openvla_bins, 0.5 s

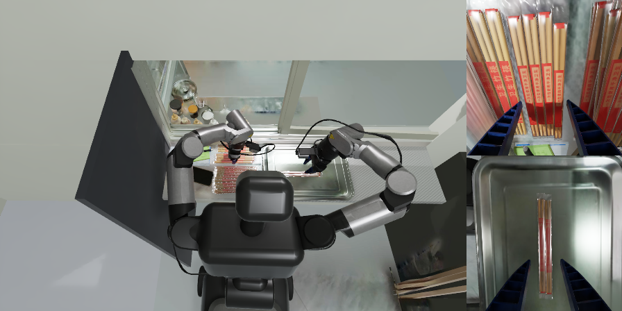R 337 54 1220, -29 45 85, 2 -88 47, 41. L -2 6 1327, -10 47 88, -2 88 -47, 61. Camera 1195, -2 -47 -88

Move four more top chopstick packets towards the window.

128 128 128 128 128 128 104 127 115 85 128 128 128 153
